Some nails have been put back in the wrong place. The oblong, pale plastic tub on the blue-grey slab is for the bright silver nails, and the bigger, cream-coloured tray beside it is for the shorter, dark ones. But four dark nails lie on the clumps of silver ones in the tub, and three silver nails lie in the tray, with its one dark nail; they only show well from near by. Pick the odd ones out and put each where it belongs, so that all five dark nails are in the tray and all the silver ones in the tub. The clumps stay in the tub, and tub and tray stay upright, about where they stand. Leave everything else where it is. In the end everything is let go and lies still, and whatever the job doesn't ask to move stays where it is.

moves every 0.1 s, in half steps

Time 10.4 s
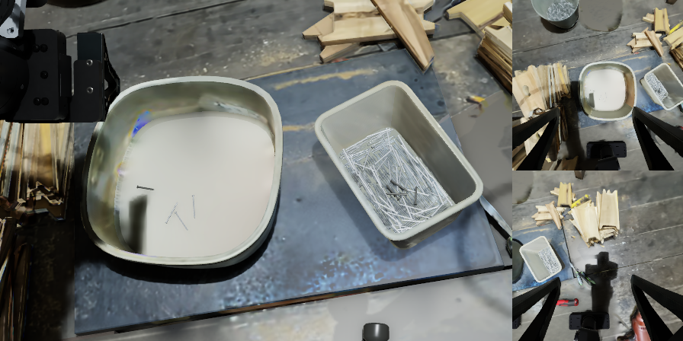C563 R573603316500588548600502496098 L438604326504588547600500492098

L518510500497502501460
L536520500496504500460
L578544501493508501460
L605558501490510502469
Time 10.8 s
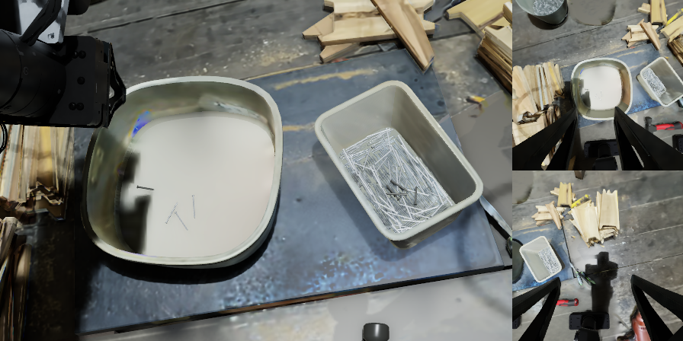C563 R573603316500588548600502496098 L447610326506590542599500485042

L627566502490510502479
L627566506492506503494
L628570513492502503500
L631578517489500504500
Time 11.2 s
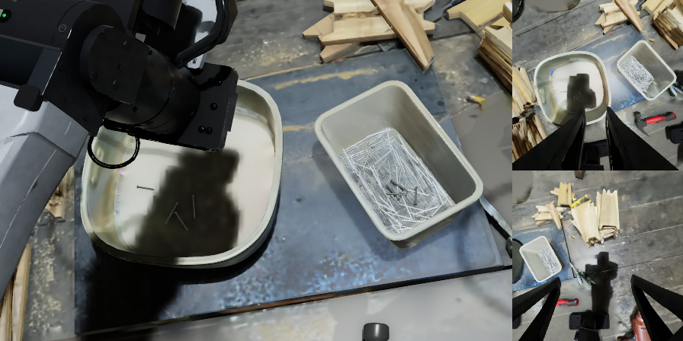C563 R573603316500588548600502496098 L471622325510594534596500472029

L630584519489500504500
L629586516491502504500
L622590515491502504500
L621594514491504504500
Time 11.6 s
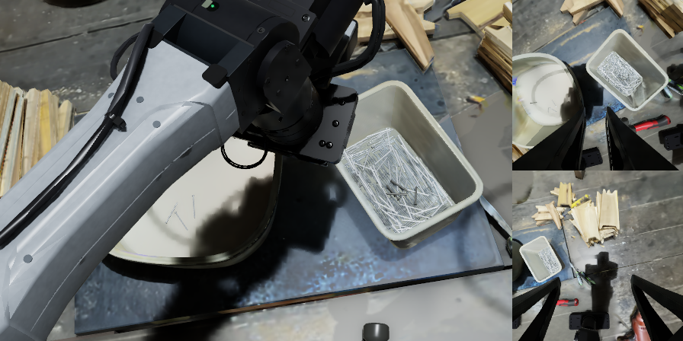C563 R573603316500588548600502496098 L493637325509597525594501465029

L603588514492502503500
L587576515495502502500
L562548516
L546526515501500498500
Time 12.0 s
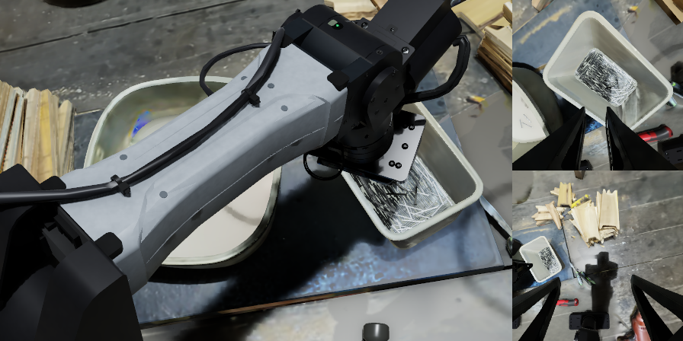C563 R573603316500588548600502496098 L506651325506598519592501462029

L527506514
L517496511
L507494508
L506496505
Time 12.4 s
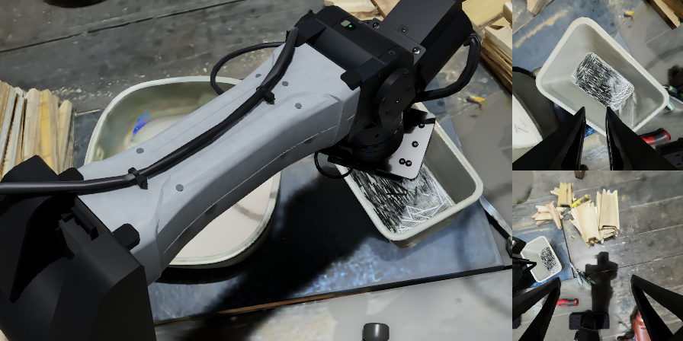C563 R573603316500588548600502496098 L508651326507598520592501462029

L504496504
L504496504
L503498504
hold
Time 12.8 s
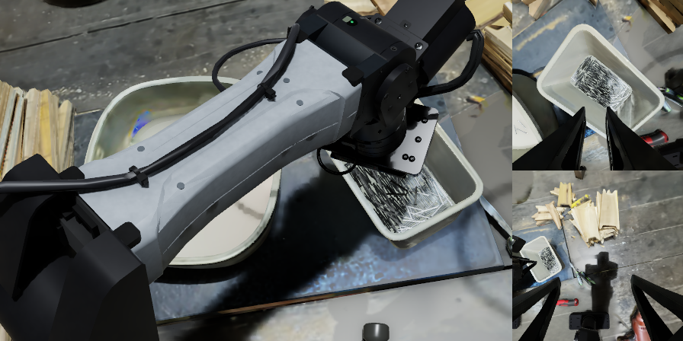C563 R573603316500588548600502496098 L509651327508598520593500462029

hold
L497502496
hold
hold
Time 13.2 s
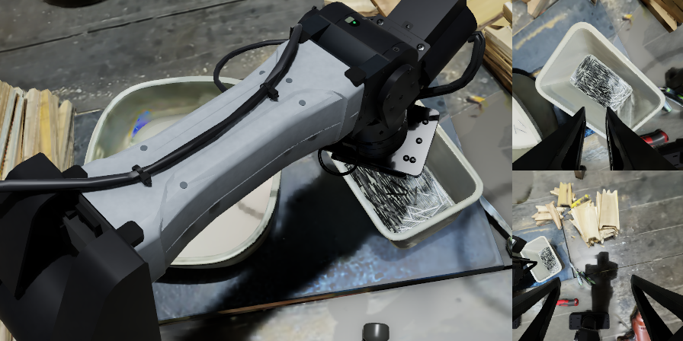C563 R573603316500588548600502496098 L509651327508598520592500462029

hold
hold
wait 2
L509508496497488501493
L518516491492478503493
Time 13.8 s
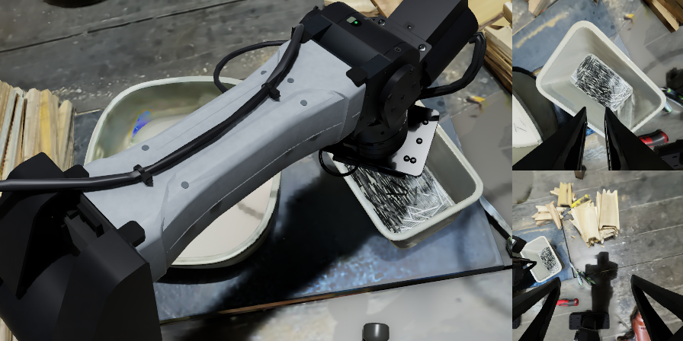C563 R573603316500588548600502496098 L509651326506598520593501464024

L537542481482452504500
L548564471472430506500
L541576467468420506500
L530574468467420503500
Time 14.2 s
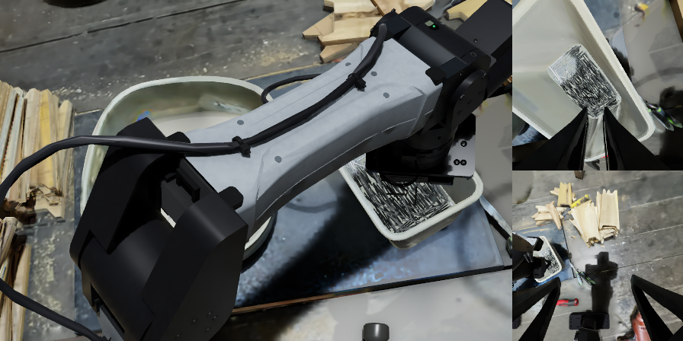C563 R573603316500588548600502496098 L518659325500599512599501487022

L512558472471432499500
L505542480478442495500
L503528486482458495500
L500524491485466495500
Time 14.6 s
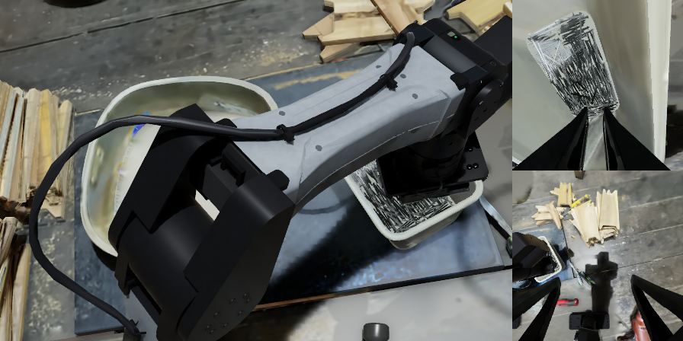C563 R573603316500588548600502496098 L520667321498600502599502515022

L498518495488478496500
L497512496492486498500
L497508496494492499500
L496508496494496499500
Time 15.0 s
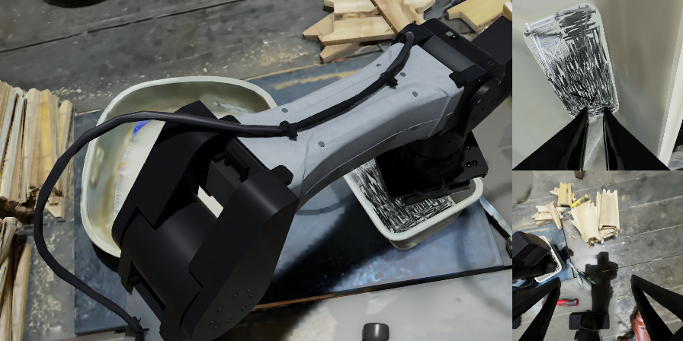C563 R573603316500588548600502496098 L520668321499600499597501523022

L496508496494496499500
L496508496494498499500
L496508496
L495506497
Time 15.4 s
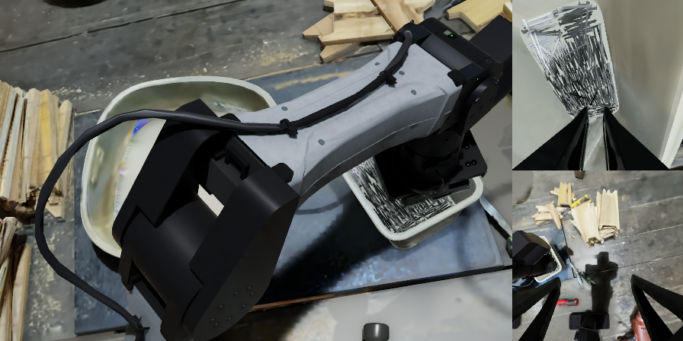C563 R573603316500588548600502496098 L520669321499600497597501524022

L497504496
L497502496
L497502496
L496502498
L496502498
L496502498
L496502498
L496502498
L496502498
L496502498
L496502498
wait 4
L496502498
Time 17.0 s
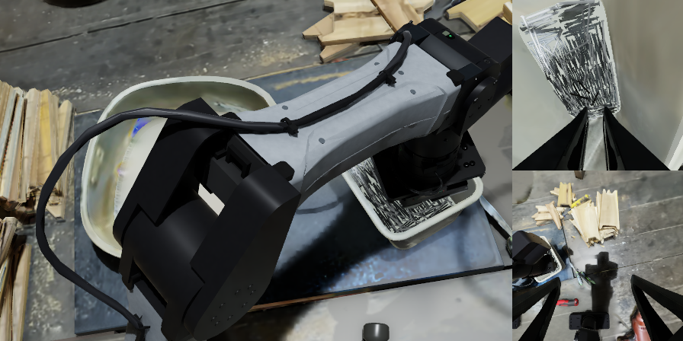C563 R573603316500588548600502496098 L519669320499600496597502525022

L495506497
L494508499
L501504503
L507500508504498496500
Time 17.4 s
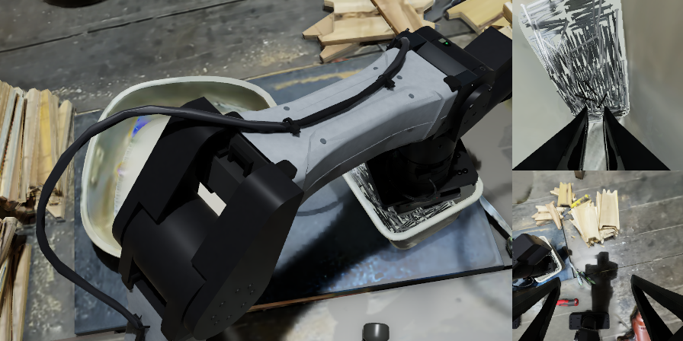C563 R573603316500588548600502496098 L517671319497600494597504525022

L509500509505500494500
L509502509504500496500
L508502506504500496500
L510500507504500496500
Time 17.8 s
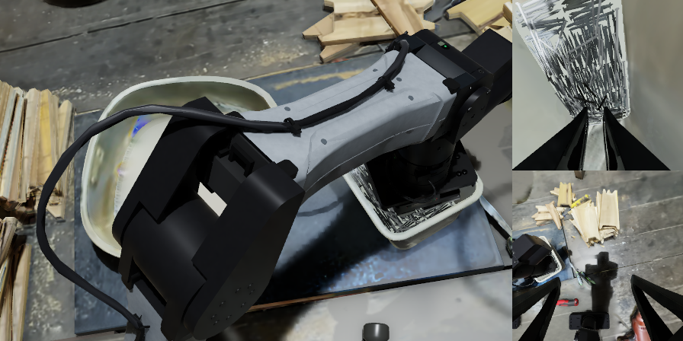C563 R573603316500588548600502496098 L517672319497600495597504525022

L510502507504500496500
L508500506
L508498506
L508496506
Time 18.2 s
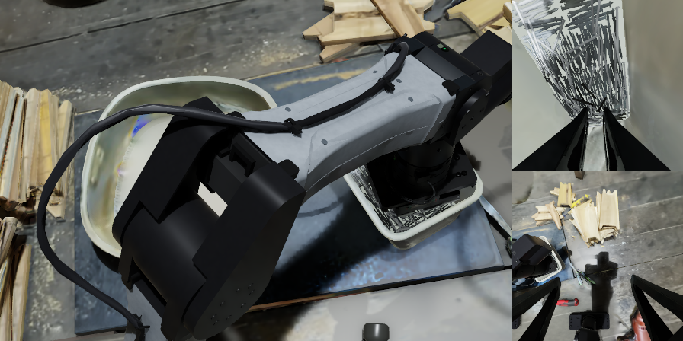C563 R573603316500588548600502496098 L518673319498600495597503525022

L508496506
L508496506
L508496506
L506496505
L506496505
L505496503
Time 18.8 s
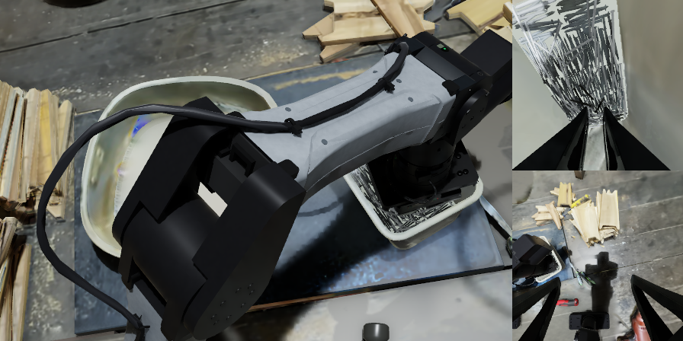C563 R573603316500588548600502496098 L518673320499600496597502525022

L504496502
L502496501
L504496502
L502496501
L502496501
L502496501
L502496501
L502496501
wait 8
L502498501500500500478
L502498501500500500478
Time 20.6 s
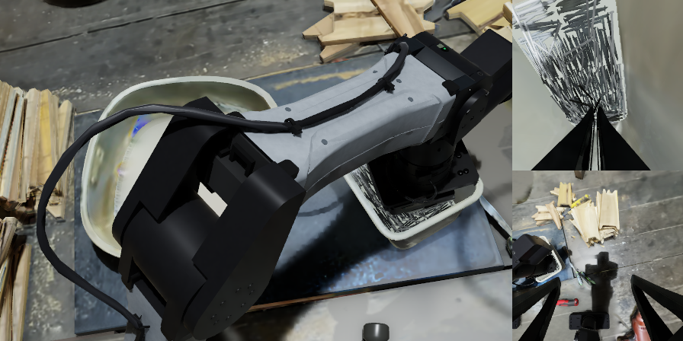C563 R573603316500588548600502496098 L518673320499600496597502525007

L500498500500500500493
L499498502
hold
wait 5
L500486500
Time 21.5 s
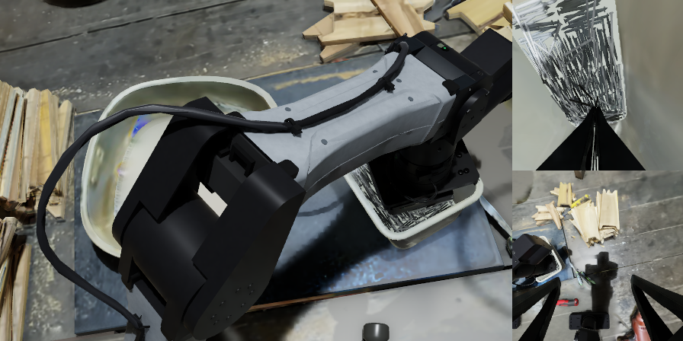C563 R573603316500588548600502496098 L518673320499600496597502525003

L500474500502500501498
L498438499504502500498
L492406498506504501498
L461376498509506505498
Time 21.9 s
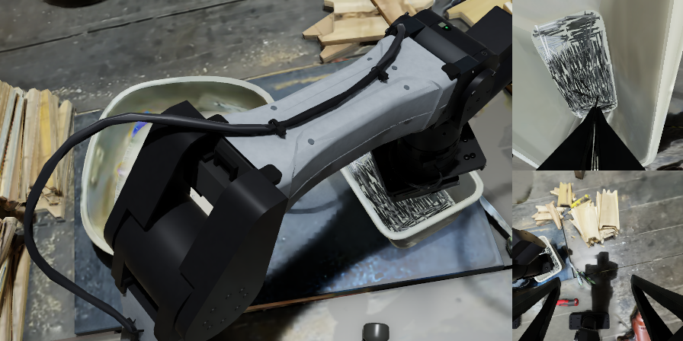C563 R573603316500588548600502496098 L520663322501600500597499525003

L429366498508506506498
L379400495506508510498
L344436502504508513498
L321480504504508515498
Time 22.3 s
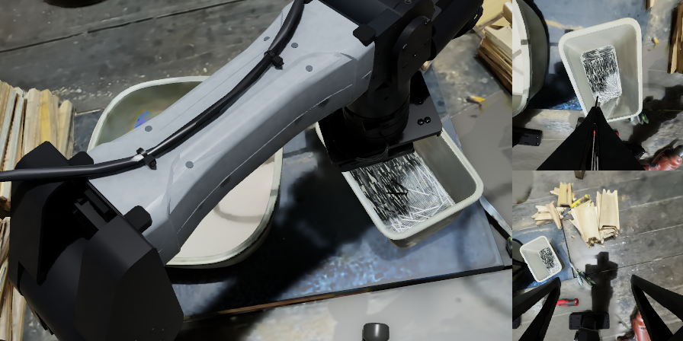C563 R573603316500588548600502496098 L504644324502600508597496524003

L324508503504512515498
L334520505504516513498
L343520514509518509498
L353538520511520505498
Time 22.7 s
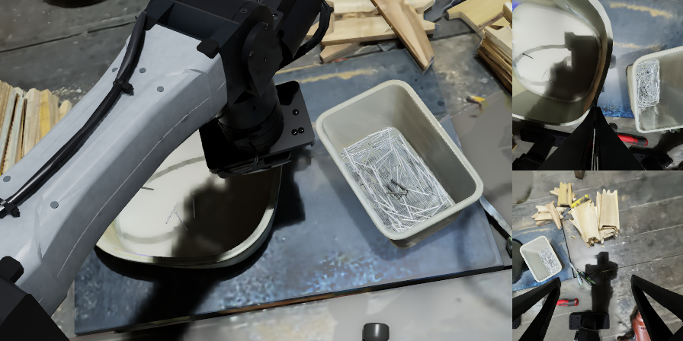C563 R573603316500588548600502496098 L478644324497600510597500523003

L362560520512522504498
L400592516511522505498
L436612517512522504498
L476606521513522502498
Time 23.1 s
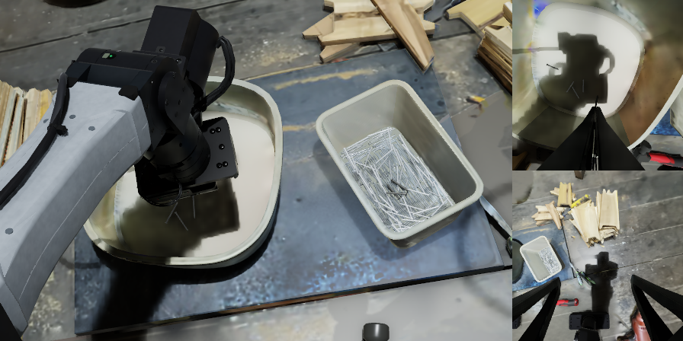C563 R573603316500588548600502496098 L457656323495599512598502520003

L495590524514518498498
L501564530515512496498
L503558524513506497498
L504550515507504499498
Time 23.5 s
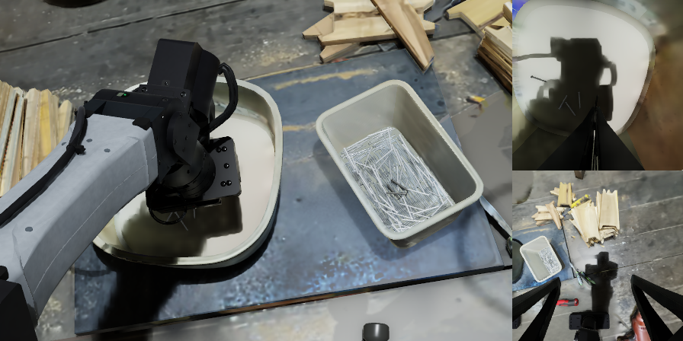C563 R573603316500588548600502496098 L457666326497598519599501513003

L503546508
L501536503
L500530500
L499528497
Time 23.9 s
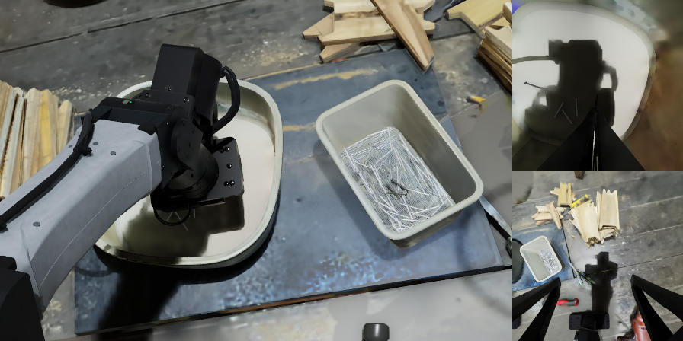C563 R573603316500588548600502496098 L457668327497597522599500513003

L499528493495502502498
L498528490493502501498
L496528489493502501498
L498524490493502501498
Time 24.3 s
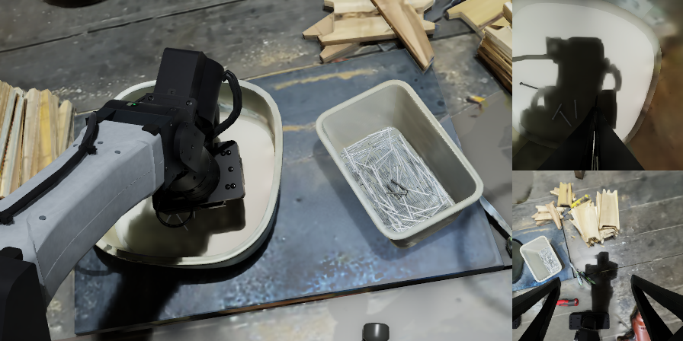C563 R573603316500588548600502496098 L457670327497598520599501512003

L498514495
hold
hold
hold
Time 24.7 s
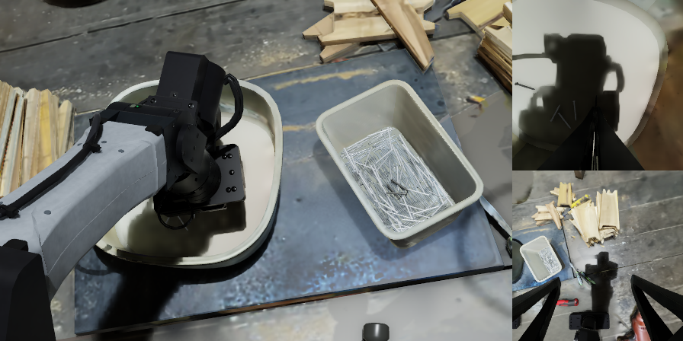C563 R573603316500588548600502496098 L457671327497598520599501511003

hold
hold
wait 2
L501500498500500500516
L501500498500500500516
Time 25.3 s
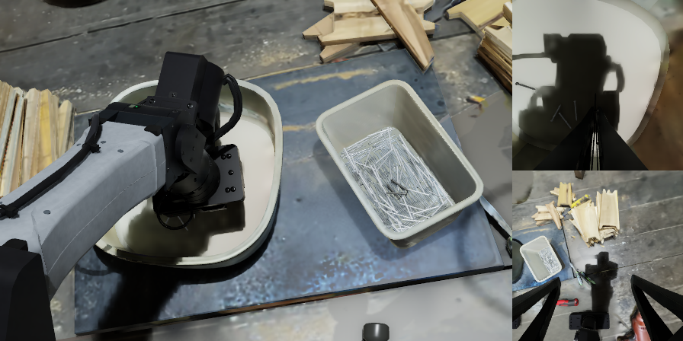C563 R573603316500588548600502496098 L457672326496598520599501512011

L501500498500500500513
hold
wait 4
L490490497
L481480493
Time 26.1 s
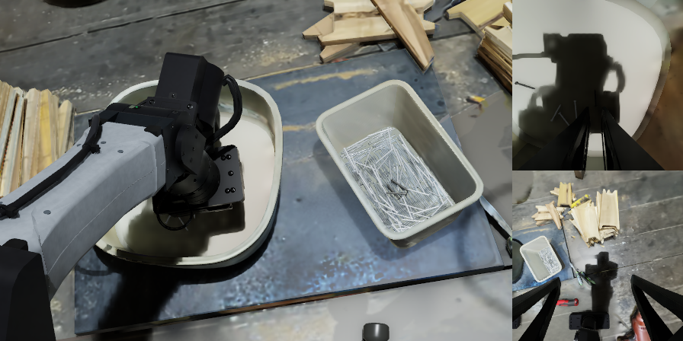C563 R573603316500588548600502496098 L456672326497598519599501512018

L463484488
L454488485503498499500
L464502486
L482510491
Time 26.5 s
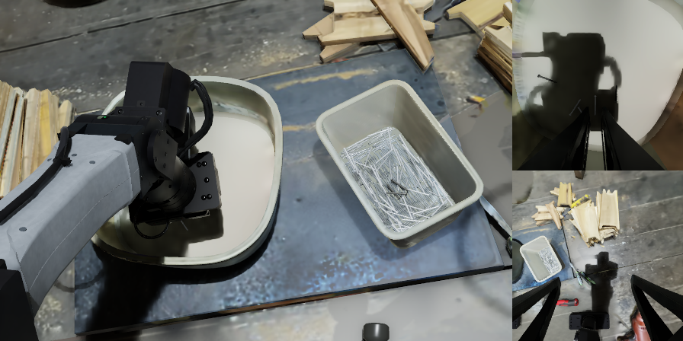C563 R573603316500588548600502496098 L450672323496598518599502515018

L499508502
L503504508
L502502510
L501504507
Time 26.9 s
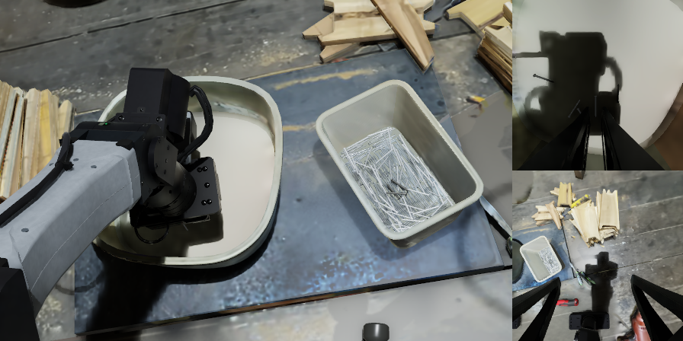C563 R573603316500588548600502496098 L450673323496598519599501514018

L501504507
L500506504
L499504506
L500504504
